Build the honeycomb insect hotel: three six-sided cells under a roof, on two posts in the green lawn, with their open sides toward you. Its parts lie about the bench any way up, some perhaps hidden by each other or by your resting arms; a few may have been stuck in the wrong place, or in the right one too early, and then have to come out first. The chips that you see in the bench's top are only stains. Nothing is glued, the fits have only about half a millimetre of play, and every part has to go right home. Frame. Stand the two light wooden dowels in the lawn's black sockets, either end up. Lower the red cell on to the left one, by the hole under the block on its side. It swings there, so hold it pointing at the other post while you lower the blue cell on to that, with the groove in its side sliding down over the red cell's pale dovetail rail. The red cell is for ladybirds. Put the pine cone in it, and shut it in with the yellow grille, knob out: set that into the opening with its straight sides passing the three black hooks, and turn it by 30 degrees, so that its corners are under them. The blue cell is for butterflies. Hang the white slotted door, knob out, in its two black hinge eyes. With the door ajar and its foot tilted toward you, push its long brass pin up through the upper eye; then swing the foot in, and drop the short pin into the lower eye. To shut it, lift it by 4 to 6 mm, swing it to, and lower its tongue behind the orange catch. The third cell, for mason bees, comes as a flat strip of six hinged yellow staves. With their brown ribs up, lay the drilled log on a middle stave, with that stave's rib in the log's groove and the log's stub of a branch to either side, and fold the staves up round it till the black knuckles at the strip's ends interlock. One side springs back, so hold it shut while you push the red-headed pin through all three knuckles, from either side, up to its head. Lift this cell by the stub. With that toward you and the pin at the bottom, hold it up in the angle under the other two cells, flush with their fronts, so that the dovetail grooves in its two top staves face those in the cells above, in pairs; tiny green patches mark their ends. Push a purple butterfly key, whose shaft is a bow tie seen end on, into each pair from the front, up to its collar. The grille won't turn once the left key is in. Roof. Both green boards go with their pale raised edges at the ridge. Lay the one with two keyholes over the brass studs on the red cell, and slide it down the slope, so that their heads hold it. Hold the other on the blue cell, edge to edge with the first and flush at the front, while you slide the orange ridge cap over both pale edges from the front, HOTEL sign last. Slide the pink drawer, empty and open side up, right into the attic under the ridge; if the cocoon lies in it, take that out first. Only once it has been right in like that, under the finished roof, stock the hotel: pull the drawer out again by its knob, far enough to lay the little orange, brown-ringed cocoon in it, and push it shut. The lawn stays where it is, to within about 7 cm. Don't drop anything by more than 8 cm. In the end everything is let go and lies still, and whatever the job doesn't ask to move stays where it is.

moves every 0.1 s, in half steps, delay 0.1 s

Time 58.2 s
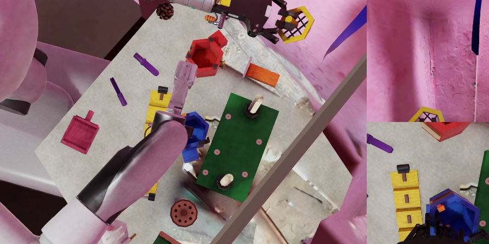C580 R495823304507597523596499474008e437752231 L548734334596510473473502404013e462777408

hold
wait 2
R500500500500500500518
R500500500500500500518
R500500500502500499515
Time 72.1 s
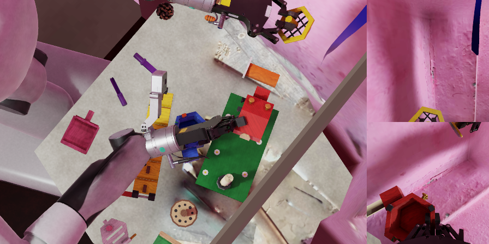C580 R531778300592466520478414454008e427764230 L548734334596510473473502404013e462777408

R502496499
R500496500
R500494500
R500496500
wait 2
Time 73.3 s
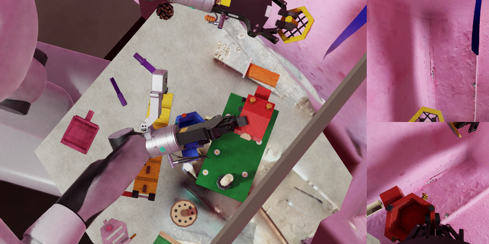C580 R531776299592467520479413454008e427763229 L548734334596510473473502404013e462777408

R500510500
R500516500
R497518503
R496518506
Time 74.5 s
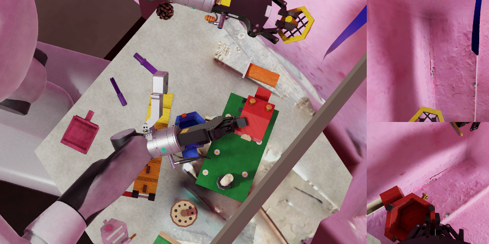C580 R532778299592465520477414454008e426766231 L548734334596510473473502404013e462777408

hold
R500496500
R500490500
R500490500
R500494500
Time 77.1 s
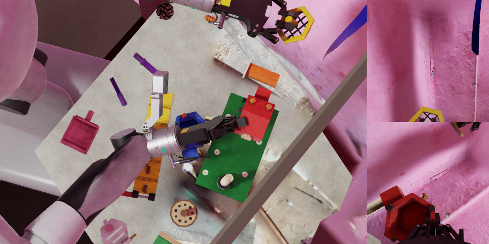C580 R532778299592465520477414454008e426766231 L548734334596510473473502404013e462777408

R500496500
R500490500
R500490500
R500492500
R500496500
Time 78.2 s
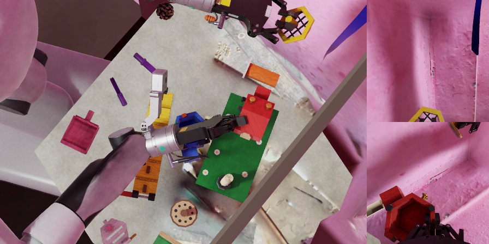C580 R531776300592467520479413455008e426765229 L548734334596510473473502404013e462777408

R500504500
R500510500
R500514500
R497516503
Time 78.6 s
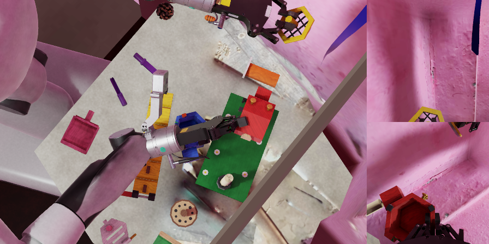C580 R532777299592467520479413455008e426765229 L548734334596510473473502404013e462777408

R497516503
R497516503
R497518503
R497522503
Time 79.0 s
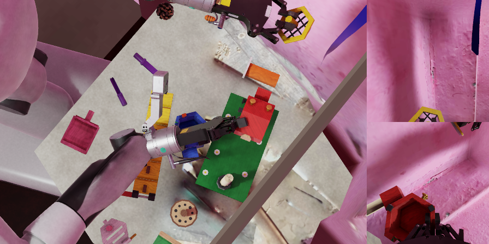C580 R531778299592466520478414454008e426766230 L548734334596510473473502404013e462777408

R497526503
R499532503e490518508
R500500500500500500492
R500500500500500500492
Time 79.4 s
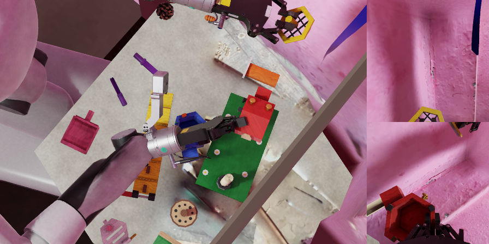C580 R532779300591464520476414454008e425767231 L548734334596510473473502404013e462777408

hold
hold
R499504503
R499496503
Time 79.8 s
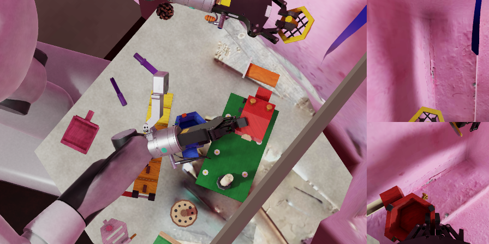C580 R532778299591464520476414454008e425767231 L548734334596510473473502404013e462777408

R498488501
R498490501
R501494497
hold
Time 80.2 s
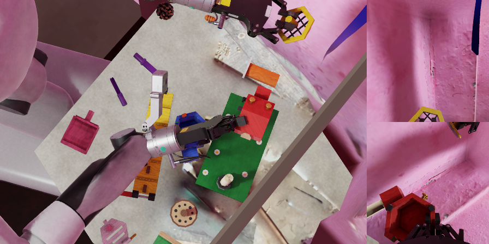C580 R531777300591464520477414454008e425767231 L548734334596510473473502404013e462777408

hold
R502494499499500504492
R500490500498500507492
R499488498
R499494498499500503492
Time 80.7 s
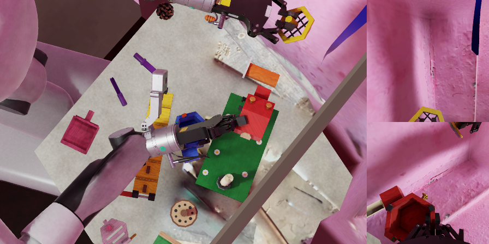C580 R531777300592467520479413455008e425766229 L548734334596510473473502404013e462777408

R501502497
R500506500
R500512500
R499514503
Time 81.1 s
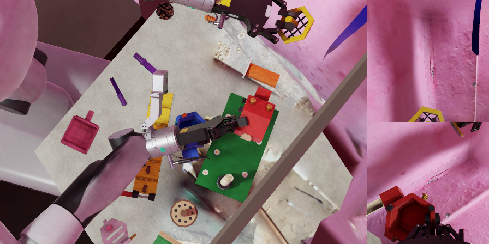C580 R532777299593469520480413455008e424765229 L548734334596510473473502404013e462777408

R499516503
R499516503
R498520501
R498524501
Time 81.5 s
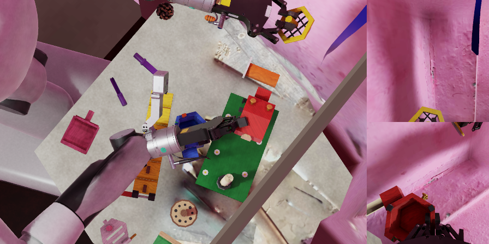C580 R532778299592467520479413455008e425766230 L548734334596510473473502404013e462777408

R498528501
R498532501
R500500500500500500492
hold
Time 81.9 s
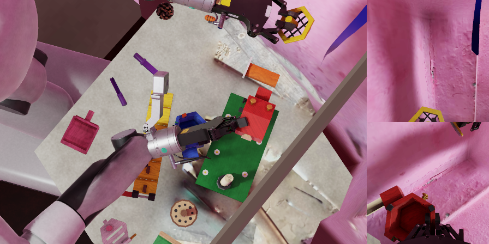C580 R532778299592465520477414454008e425767231 L548734334596510473473502404013e462777408

hold
R500504500
R500504500
R500498500
R500494500
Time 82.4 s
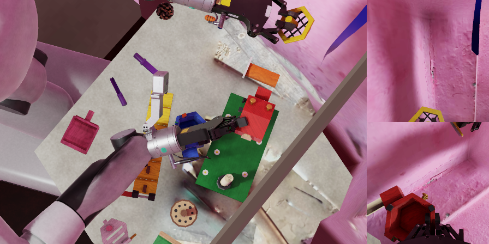C580 R532778299592466520478414454008e425767231 L548734334596510473473502404013e462777408

R496492501
R491492505499502503492
R494496506
R495500504498500501492
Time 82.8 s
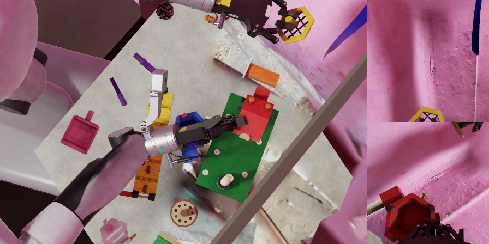C580 R531778300593468519479413455008e424766230 L548734334596510473473502404013e462777408

hold
hold
R499496503
R499496503
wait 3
R498500501
R496500499
R496502499
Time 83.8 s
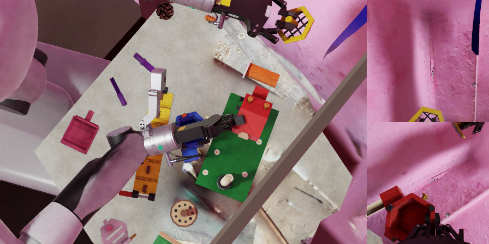C580 R530778300593468520479413456008e424766230 L548734334596510473473502404013e462777408

R497504499
R497508499
R497510499
R497510499
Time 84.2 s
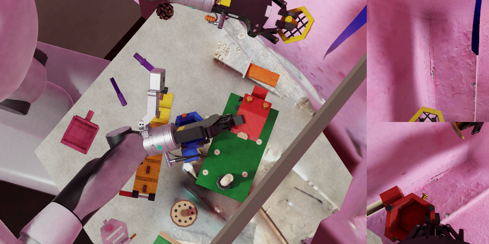C580 R530778300593468520479413456008e424766230 L548734334596510473473502404013e462777408

R500512500
R500514500
R498516501
R498516501
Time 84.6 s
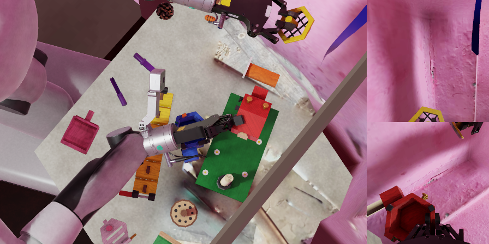C580 R530778300592467520478413456008e424767230 L548734334596510473473502404013e462777408

R500500500500500500492
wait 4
R500496500
R500490500
R499488498
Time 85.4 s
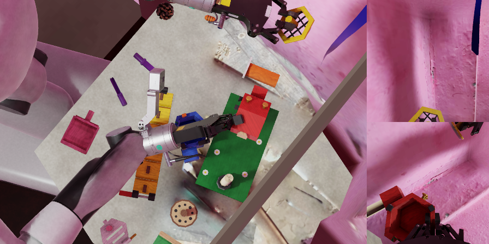C580 R530778301592467520478413456008e424767230 L548734334596510473473502404013e462777408

R496490495
R499494496
R501498497
hold
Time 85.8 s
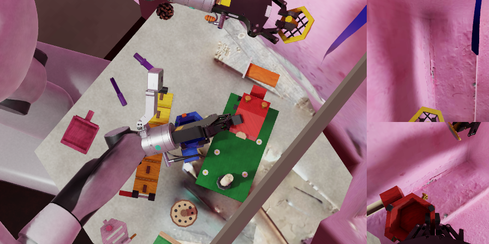C580 R529777300592467520478413456008e424766229 L548734334596510473473502404013e462777408

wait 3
R502500499
R504502501
R504504501
R503504501
R501506502
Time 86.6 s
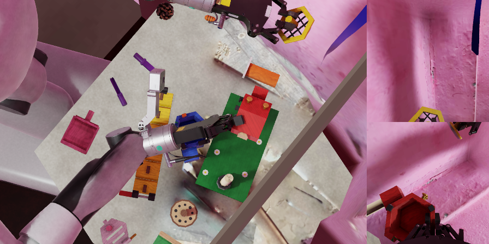C580 R530777300592467520478413456008e424766229 L548734334596510473473502404013e462777408

R499506503
R498506501
R496508501
R496508501
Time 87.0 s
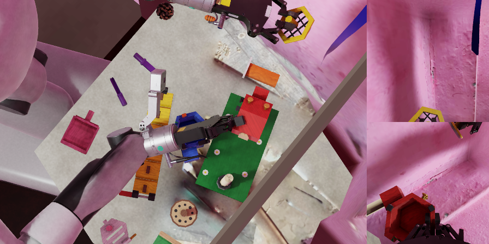C580 R530778300592467519478413456008e424766230 L548734334596510473473502404013e462777408

R494508502
R494506502
R494506502
R496510501
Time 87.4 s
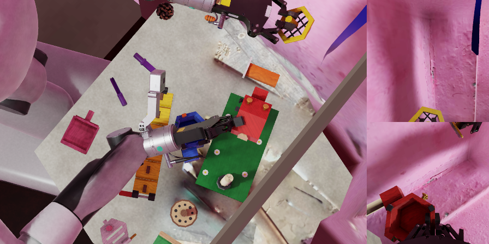C580 R530778300592467519478413456008e424767230 L548734334596510473473502404013e462777408

R499512503
R499514503
R497516503
R496516501
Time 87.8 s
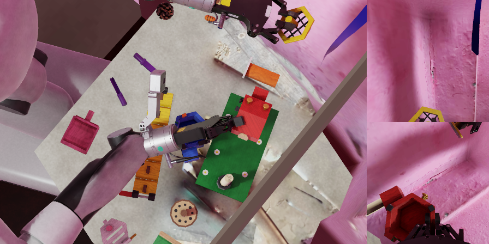C580 R530778300592466519477413455008e424767230 L548734334596510473473502404013e462777408

R496514501
R498514501
R498514501
R498514501
R498514501
R496514501
R496512501
R496512501
R496512501
R496512501
R496512501
R494512502
R494510502
R494510502
R494510502
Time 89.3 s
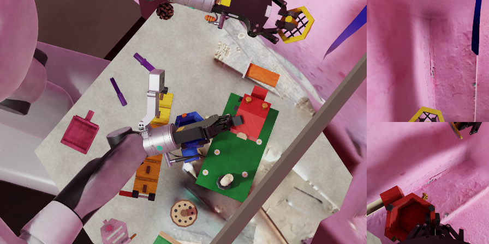C580 R529779300592466519477414455008e424767230 L548734334596510473473502404013e462777408

R494510502
R494510502
R496510501
R496510501
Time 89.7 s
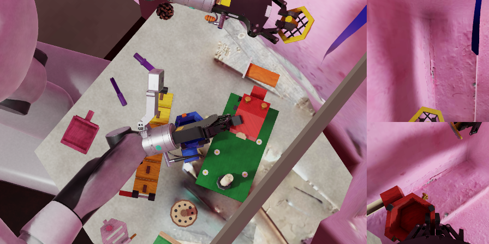C580 R529779300592466519477413455008e424767230 L548734334596510473473502404013e461777409

R496510501
R496510501
R496510501
R496510501
R496510501
R496510501
R496510501
R496510501
R496508501 L496530506504504505490
R496504501 L489560510505506509490
R498502501 L486574515506504511490
L491548510503502508490
R501500502 L493546509503504508490
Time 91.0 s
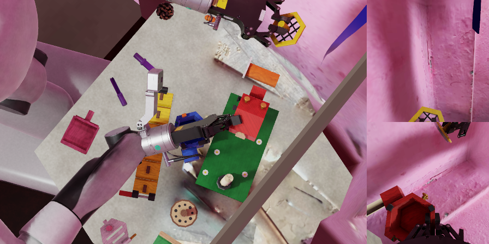C580 R529779300592466519477413456008e424767230 L546745336594516470470503405013e456777415

R500498500 L488560508503506509490
R500494500 L486576514507506513490
R500496500 L491548510505504507490
R500494500 L491548512505502507490
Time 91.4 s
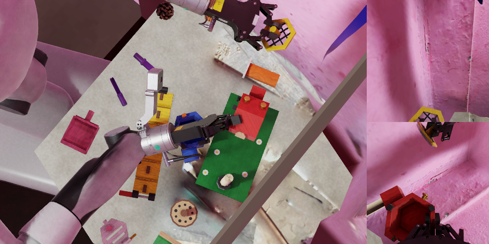C580 R529778300592467520478413456008e424767230 L544756337592522467465503406013e451777421

R500490500 L487562511505504509490
R500488500 L486576514506506511490
R500490500 L493550511505504507490
R500490500 L493552511505502509490
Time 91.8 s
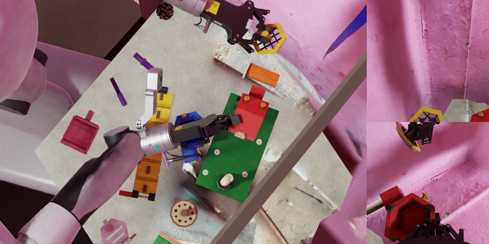C580 R528778301593468520479413456008e423767229 L542767338589528464462503408013e446775426

R500490500 L489562512504504511490
R502490499 L486572514506506511490
R502494499 L491550512505502507490
R500496500 L493544509505502507490e486500507
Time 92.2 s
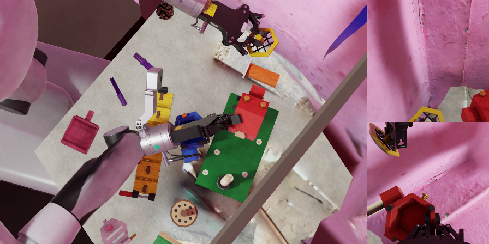C580 R528777301592467520479413456008e424766229 L540778340586534463459503409013e443773430

L492540507502504506490
L494538508502502506490
L497530510504500505490
L496524506
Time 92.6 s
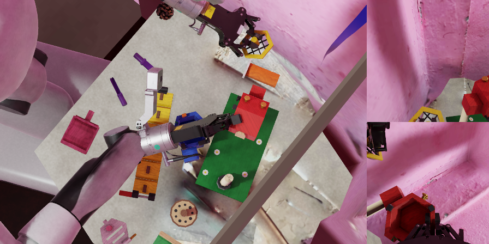C580 R529777300592467520478413456008e424766229 L539785341584538462457503410013e441773431

L495522504501502504490
L495520504
L498518505501502504490
L497518503
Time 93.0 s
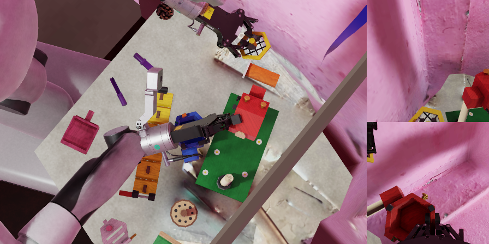C580 R528777301592467520478413456008e424766229 L538789342583540461456503410013e440772432

L498516505
L497512503
L499508503
L501504502
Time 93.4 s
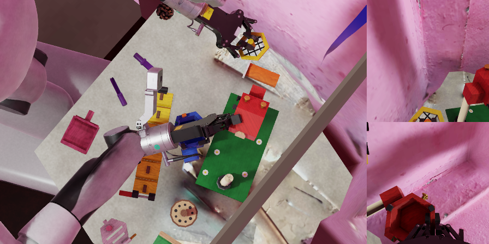C580 R528777301592467520478413456008e424766229 L538791342582541461456503410013e439772433

L501504502
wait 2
R506498498
R511496496501498504492
R515498495
R514498493503500503492
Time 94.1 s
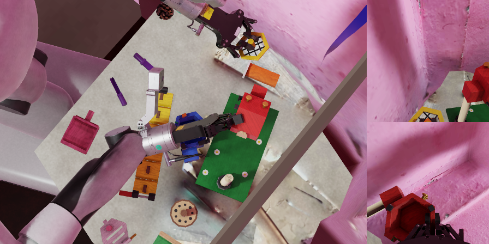C580 R530777300592468520480413455008e424766229 L538791342582541461456503410013e439772433

R509504495
R504506501
R502506499
R500504500
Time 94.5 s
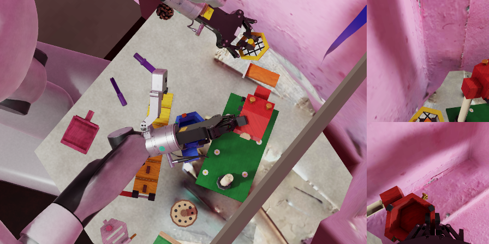C580 R531777300593468520480413454008e424766229 L538792342582541461456503410013e439772433

R500504500
R500504500
R500504500
R500504500
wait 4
R498504501
R498504501
R497504499
hold
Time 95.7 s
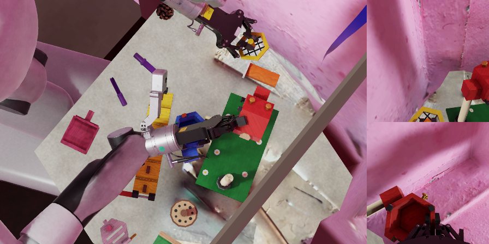C580 R531778300593469520481413454008e424766229 L538792342582541461456503410013e439772433

hold
R499500498
R499502498
R498504501
R498504501
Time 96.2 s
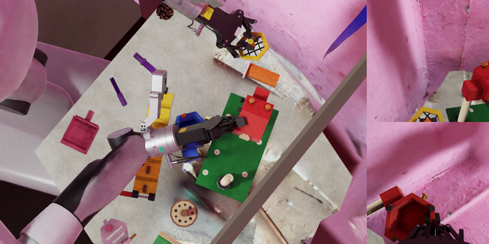C580 R531778299593469520481413454008e424766229 L538792342582541461456503410013e439772433

R499504503
R500506500
R500508500
R500508500
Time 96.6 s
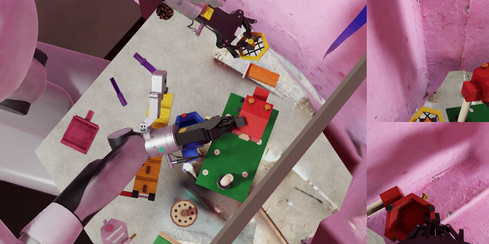C580 R531779299593469520481413454008e424766230 L538792342582541461456503410013e439772433

R499506503
R499504503
R501506502
R500506500
